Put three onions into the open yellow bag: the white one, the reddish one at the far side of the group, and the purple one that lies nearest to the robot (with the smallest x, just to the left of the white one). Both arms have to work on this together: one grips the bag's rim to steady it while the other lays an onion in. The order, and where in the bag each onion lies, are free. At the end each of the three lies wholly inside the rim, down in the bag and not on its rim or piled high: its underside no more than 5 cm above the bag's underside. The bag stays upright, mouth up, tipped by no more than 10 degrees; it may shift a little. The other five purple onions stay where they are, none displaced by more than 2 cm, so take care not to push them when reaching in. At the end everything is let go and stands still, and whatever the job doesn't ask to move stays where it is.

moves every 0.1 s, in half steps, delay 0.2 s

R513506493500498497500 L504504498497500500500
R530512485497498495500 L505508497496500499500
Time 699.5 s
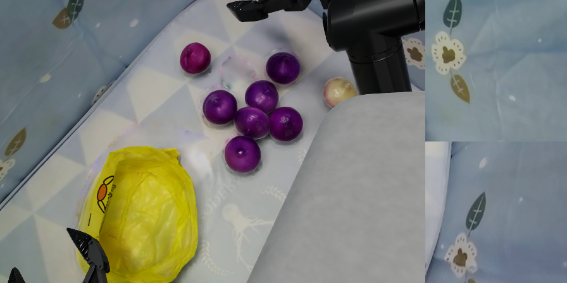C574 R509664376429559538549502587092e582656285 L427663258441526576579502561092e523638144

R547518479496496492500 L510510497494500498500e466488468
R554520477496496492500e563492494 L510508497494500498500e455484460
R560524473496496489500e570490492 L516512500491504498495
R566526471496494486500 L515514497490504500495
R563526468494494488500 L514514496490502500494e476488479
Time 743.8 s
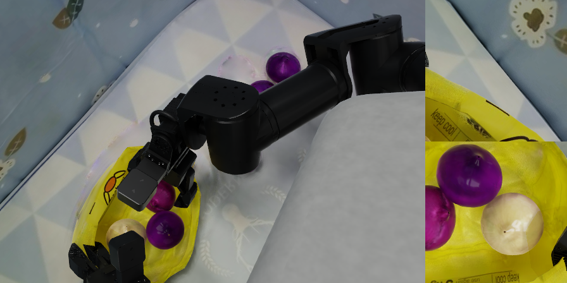C574 R469701281474592472416493554080e563639319 L430702257434556550575555537006e493646148

R503436512488502506500 L500500500500500500522
R513442523486502504500 L506490502501500498508
R521442532485502506500 L513480503503500500500
R517452534489504504500 L514482501
R521454535488504506508 L516474492507496495506
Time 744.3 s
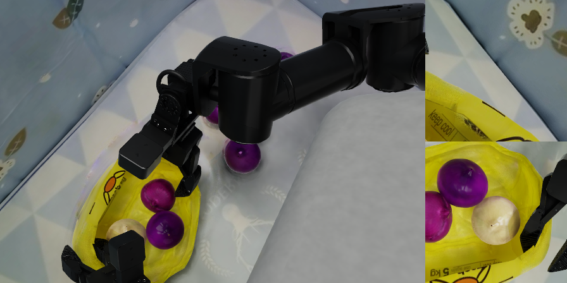C574 R471686284470587461417496555080e569636323 L430700257434555551575555538031e494646148

R530448539484502508508 L517458485513492493506
R535446553482504506510 L499452469520484491518
R533446552482504506506 L485454455524478486515
R520468533492504504500 L484474462513484490510
R503492515e508506493 L492492481502494497500
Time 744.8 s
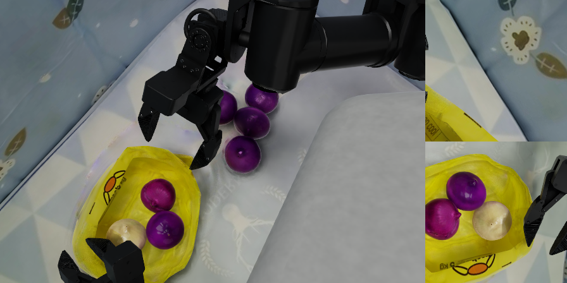C574 R478672293465579449418500557089e581634326 L432690255433553553574545550043e500643144

R501500498e498508493 L499502494
R500498497 L500504497
L501504498
L501504498
hold
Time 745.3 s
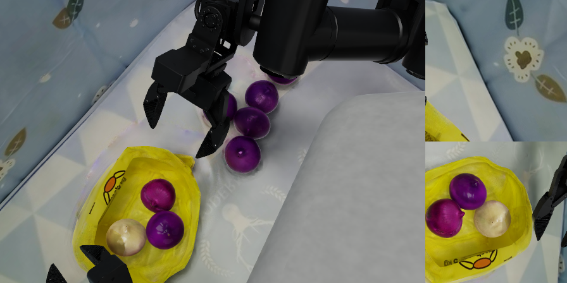C574 R480670296464578448419501558091e584634326 L431687251432552551573541555050e505642143

hold
hold
hold
hold
hold
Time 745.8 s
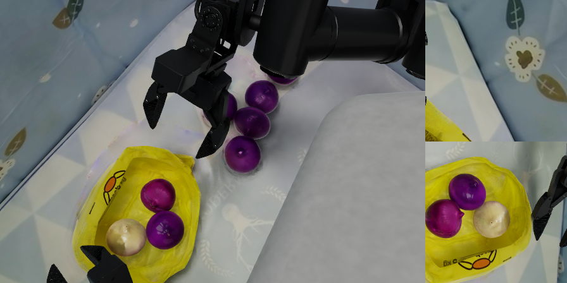C574 R480670296464577448419501558091e584634326 L431688251432553551573541555050e505642143

hold
hold
hold
hold
hold
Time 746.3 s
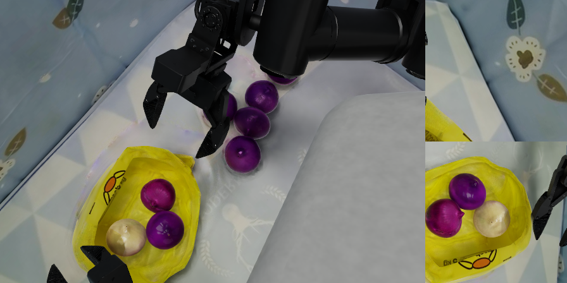C574 R480670296464578448419501558091e584634326 L431688251432553551573541555050e505642143

hold
hold
hold
hold
hold
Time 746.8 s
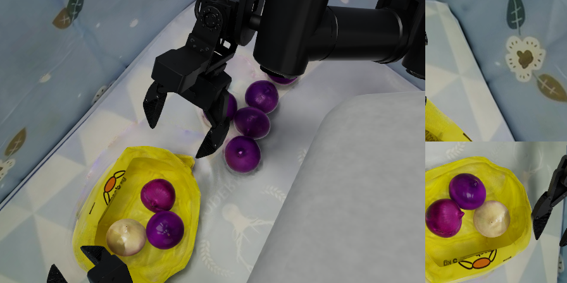C574 R480670296464578448419501558091e584634326 L431688251432553551573541555050e505642143

done
